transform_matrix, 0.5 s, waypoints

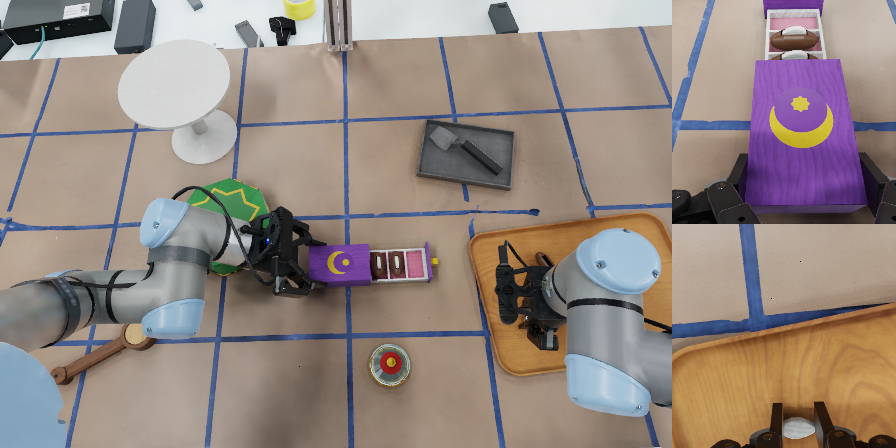R 334 -314 20, 0 0 -100, 100 -7 0, 23. L 440 44 29, 0 -71 -71, -100 -1 0, 71. Camera 180 -19 796, 41 4 -91, -2 -100 -5
right matrix: 0.071 0.997 -0.004 0.334 0.997 -0.071 -0.001 -0.314 -0.001 -0.004 -1.000 0.020; gripper: 0.023
left matrix: 0.006 -1.000 0.005 0.440 -0.708 -0.007 -0.707 0.044 0.707 0.001 -0.708 0.029; gripper: 0.071

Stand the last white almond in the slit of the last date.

right matrix: -0.083 0.992 -0.091 0.377 0.945 0.107 0.308 -0.348 0.316 -0.060 -0.947 0.068; gripper: 0.022
left gripper: 0.052
